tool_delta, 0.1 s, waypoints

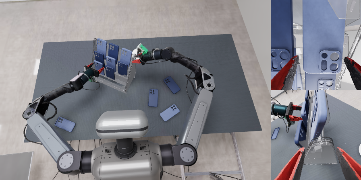R -9 852 506, -82 55 18, 39 31 87, 51. L -283 945 504, 36 48 80, -91 0 41, 80. Camera 1141, -1 95 32, 100 1 0

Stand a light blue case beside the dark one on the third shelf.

R500501500500500500488 L500500499500499500499
